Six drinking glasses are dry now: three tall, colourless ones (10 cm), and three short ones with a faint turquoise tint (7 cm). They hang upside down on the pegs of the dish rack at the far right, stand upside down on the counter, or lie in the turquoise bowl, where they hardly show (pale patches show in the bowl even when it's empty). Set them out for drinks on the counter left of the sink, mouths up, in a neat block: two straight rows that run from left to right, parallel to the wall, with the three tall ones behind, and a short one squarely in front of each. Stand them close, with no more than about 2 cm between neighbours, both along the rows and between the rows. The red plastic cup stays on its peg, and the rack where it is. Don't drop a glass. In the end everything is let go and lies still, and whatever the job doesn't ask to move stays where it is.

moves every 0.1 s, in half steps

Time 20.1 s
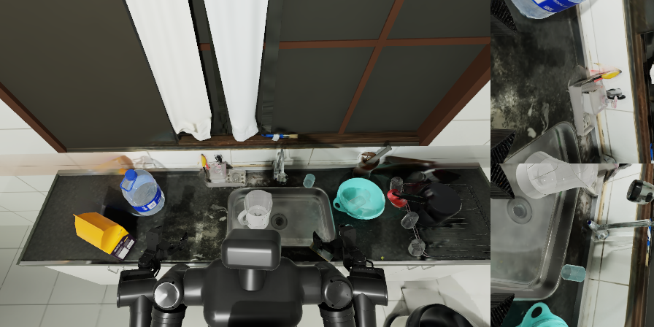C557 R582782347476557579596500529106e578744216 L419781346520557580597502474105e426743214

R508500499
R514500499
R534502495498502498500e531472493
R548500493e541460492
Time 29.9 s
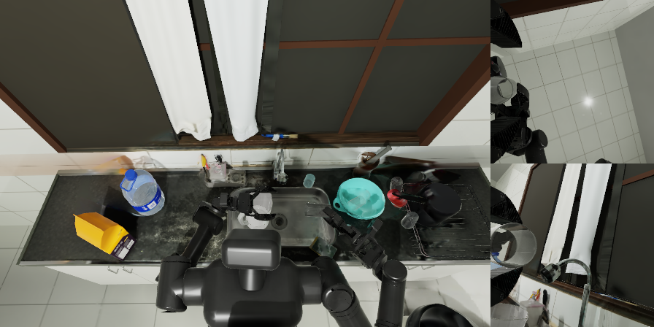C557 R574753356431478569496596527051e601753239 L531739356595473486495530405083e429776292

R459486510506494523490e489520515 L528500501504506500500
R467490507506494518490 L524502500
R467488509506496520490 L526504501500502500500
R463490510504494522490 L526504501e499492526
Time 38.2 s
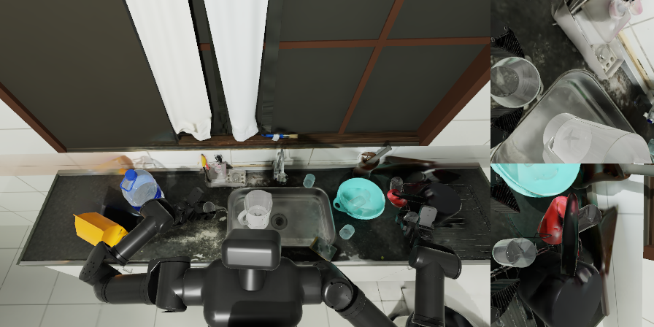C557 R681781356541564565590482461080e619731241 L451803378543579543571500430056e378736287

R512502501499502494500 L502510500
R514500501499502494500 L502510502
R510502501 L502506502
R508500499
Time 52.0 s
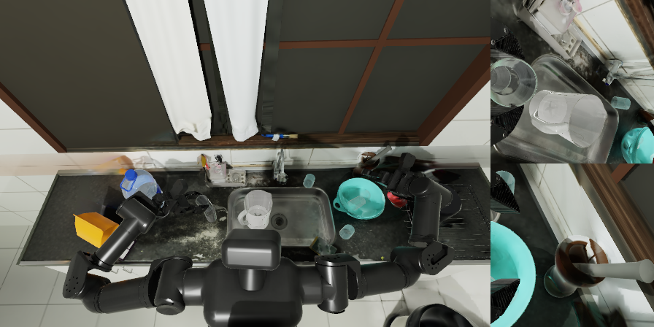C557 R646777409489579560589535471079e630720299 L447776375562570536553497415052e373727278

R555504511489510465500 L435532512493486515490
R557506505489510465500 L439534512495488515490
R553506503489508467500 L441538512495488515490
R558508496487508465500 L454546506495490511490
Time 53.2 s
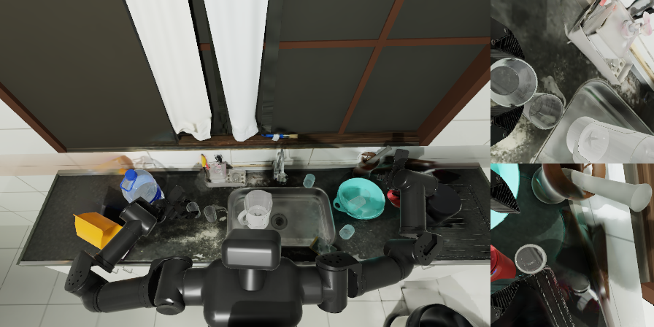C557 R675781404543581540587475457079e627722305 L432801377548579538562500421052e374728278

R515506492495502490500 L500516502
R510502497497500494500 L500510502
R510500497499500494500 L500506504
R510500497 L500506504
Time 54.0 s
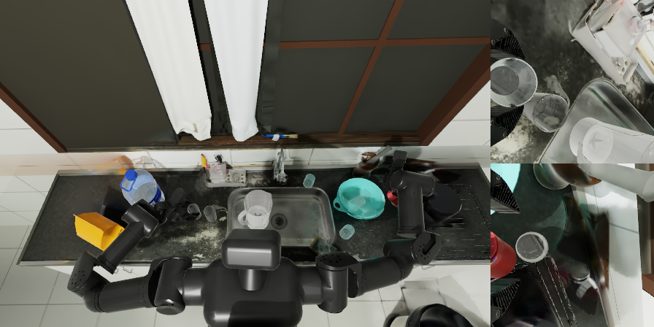C557 R678782402550578537584467458079e627722305 L432805377548579537562500421052e374730278

R506500499
L500496504
hold
hold
R506506501 L504502502
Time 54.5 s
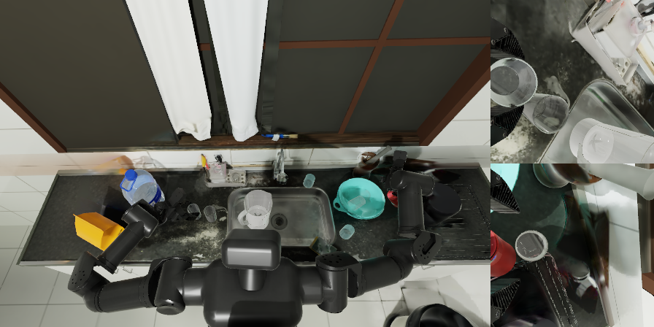C557 R679783402550578537584466457079e626723306 L432805377548579538562500421052e375730278

R509512505 L506508501498500500490
R515526513498500504500 L512518499496500502490
R522536518499502506500 L514526499494500503490
R526542522499502506500 L514528501
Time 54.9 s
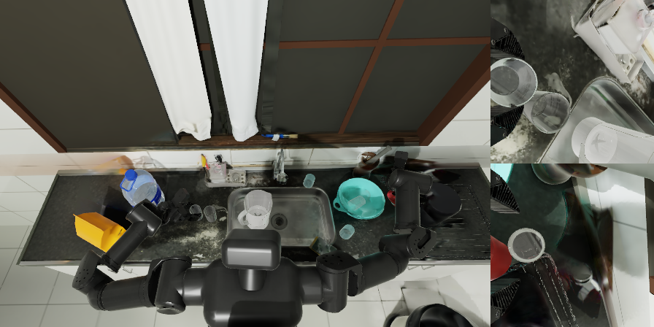C557 R682789405548580536585468458079e624723311 L434809377547581536562499421052e376733280

R527546526499502506500 L510526501496500502490
R522538520 L506518499
R516530517 L504510500
R513518509 L498504500500500500514
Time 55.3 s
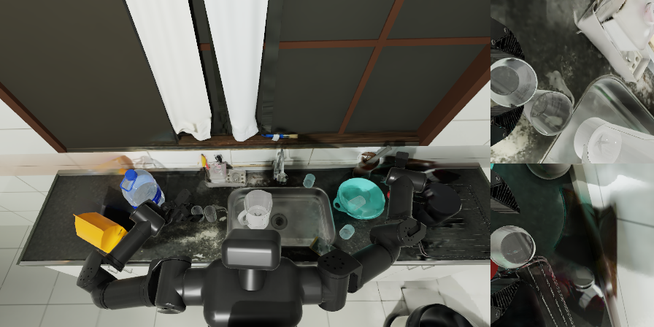C557 R686796408546581535585470457079e619723319 L435812377546581535562498422052e377736281

R509512505 L500502500500500500514
R506502503500500500460 L500484498500500500513
R502500502500500500460 L498468498500500500506
R500498500500500500460 L502446500
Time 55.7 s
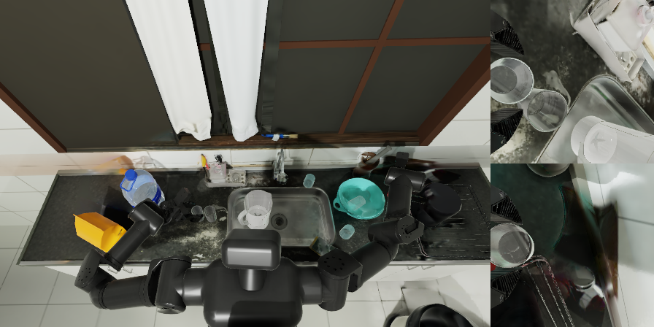C557 R687797408547581535585469457051e618723321 L436808377547581535562498422065e376734281

R500498500500500500460 L506434499502500498500
R496500502500500500460 L506450501
R494488503500500500460 L514458501503502494500
R494478503500500500460 L530452497503504490500
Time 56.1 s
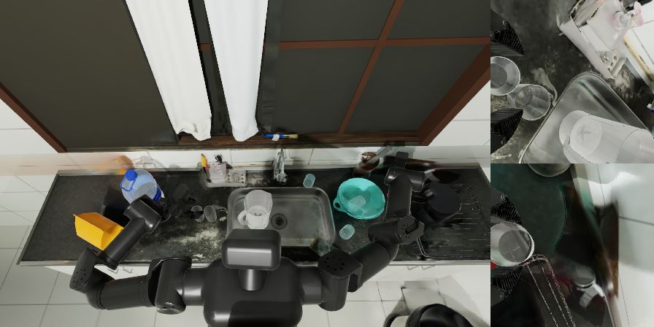C557 R687796408547581534585469457050e618723321 L438798377550579536561497421065e375731281

R492450503 L540450500507506487500
R492428503 L546460500509508485500e507520489
R498442504 L532480495505506487500e507520489
R498442504504500500490 L528484497503504490500
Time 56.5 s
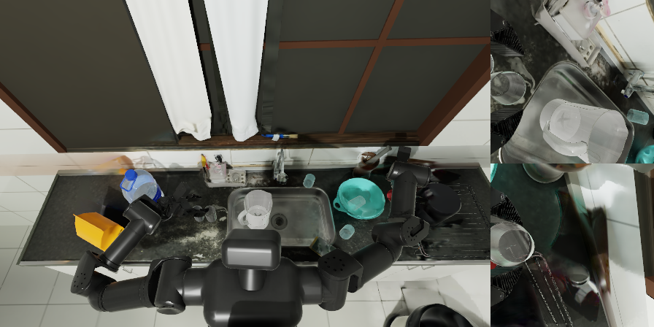C557 R684786408546582534585470458050e620720319 L446790377559572537557495418065e376733279

R492434499 L532478499505504489500
R494424503 L536476498505504487500
R480432504505498506490 L540472496507506485519
R464438503505494512490 L548468495508506483519
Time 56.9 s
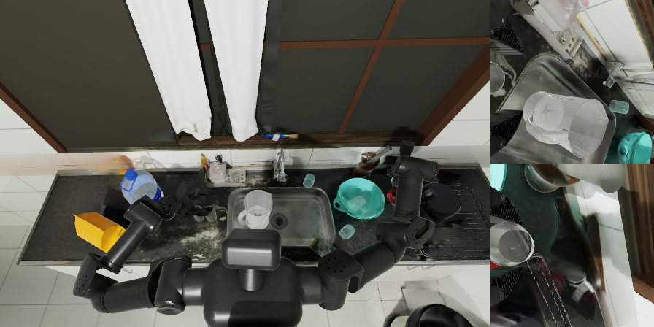C557 R680775408542583536587473459050e622717317 L454784377567564538554494416073e377736278

R452450501508492517490 L552464495508508481515
R442466500508492521490 L552464495506508481506
R441480494508492523490 L552464495508508481500
R439486494508490523490 L554464495508508481500
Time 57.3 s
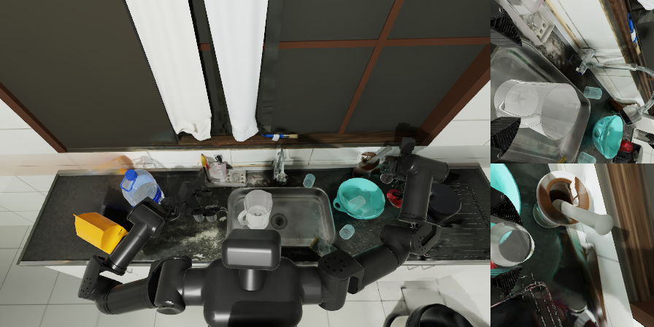C557 R667769409527587542592489464050e624715314 L463777377576553538549493413084e379740277

R441488492506490523490e517488472 L552468493508506483500
R437490492504490524490e516484474 L554466493508508483500
R446492487504490522490 L554466493508508481500
R441494490504490524490 L552464493508508481500
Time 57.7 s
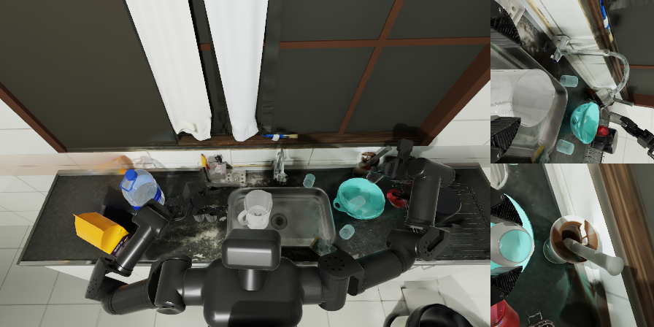C557 R651768407504588547596510472050e627714309 L475769376584539537543492410084e382746277

R438498486502490524490 L550466493508508481500
R437498488504488524490 L552466493508508481500
R438498486504488524490 L549468491506508481500
R438502484502490524490e512488477 L549468491506508483500
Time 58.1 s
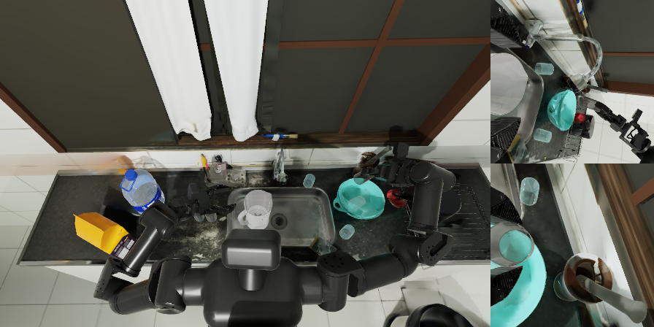C557 R636767405483585549594529482050e628714305 L485761375591525534537493407084e387752278

R438504484501490526490e510486479 L548468493508508483500e533538505
R446510479498490522490 L549468491508508481500e536540502
R440506482500490524490 L549468491508506481500
R438506480501490526490 L547470489508508481500
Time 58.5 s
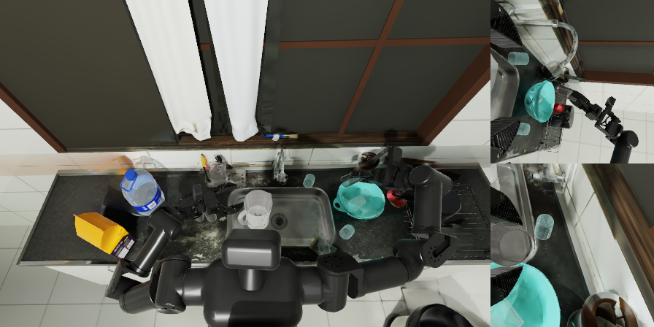C557 R622768401463580547588547489050e630713302 L494754373595511530531495405084e393759279

R439508476499490526490 L545474490506508483500
R439508476499490526490 L541478492507506485500
R437508476499490526490 L537476490507506485500
R439508476499490526490 L535480491505506485500
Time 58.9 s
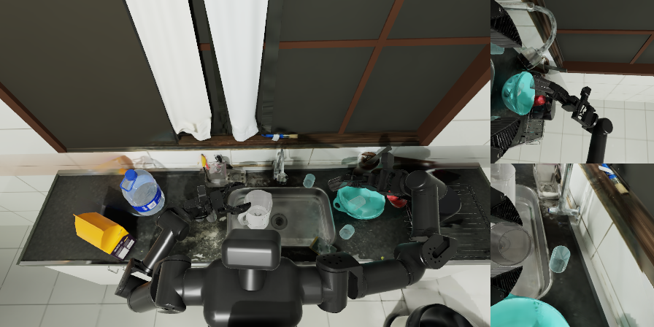C557 R608769396444571543577564496050e630714300 L502749371596498526526496404084e399764281

R439506474497490526490 L533482493505506487500
R439506472497490526490e503498492 L533482491505506487500
R437504470497490528490e503496490 L533482491505506487500
R441506468495492529490 L533482491505506487500
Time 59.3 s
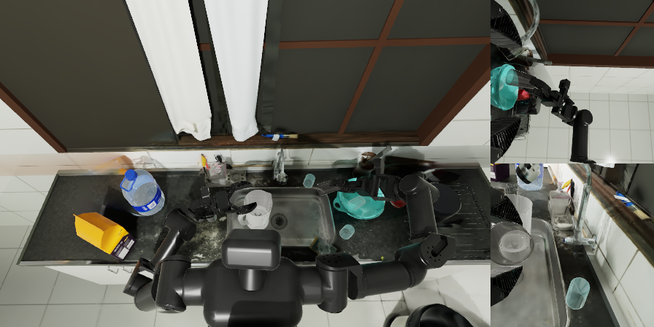C557 R595769391427557537562579499050e631715298 L508744370597489522522498403084e405768282

R441500470495492531490 L533482491505506485500
R441500468495492531490 L533482491507506485500
R437496468497494530490 L533484491505506487500
R436492466497494532490 L533484489505506487500
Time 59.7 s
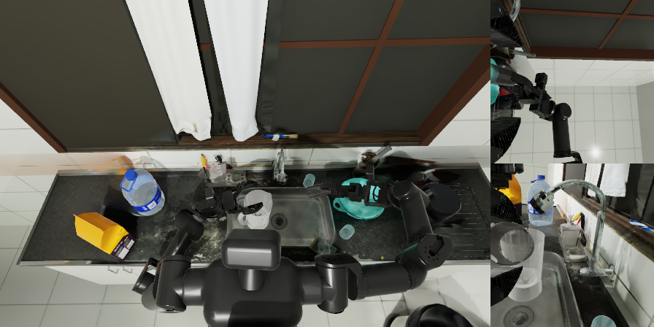C557 R582767385414539532541591501050e631717297 L515740368596478518519501402084e411771283

R442488463495494531490 L533482489507508485500
R444484465495494533490 L535484489507508485500
R445478467497496532490 L533484489505506487500
R445476467499496532490 L533486487505506487500
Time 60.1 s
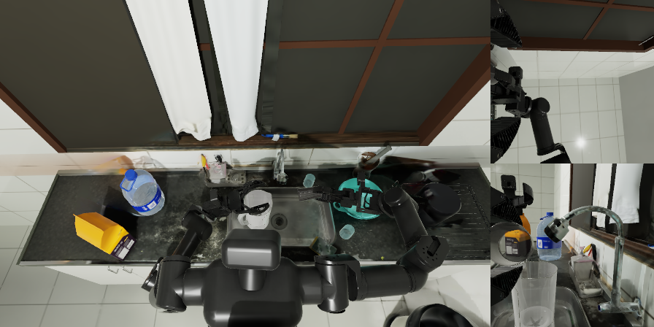C557 R570762379406517528518598500050e631719294 L521736365594468512514504401084e418774285

R447468467499496532490 L533490491505506487500e543516504
R447464469499498532490 L536494495503506490500e541512508
R468480479498498518490 L524498498
R470480479500498518490 L522504498
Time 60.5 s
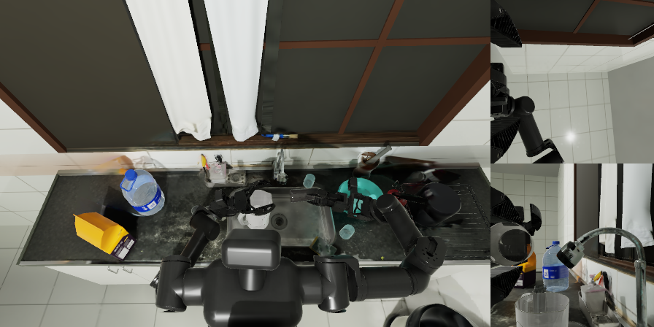C557 R561755374404499527499600500050e632719292 L526735365592462509512506401084e425776286

R466464483502500524490 L524506500
R464466477500498522490 L524506500
R481484486499500510490 L514504501
R485486491501500508490 L512504501e489496513
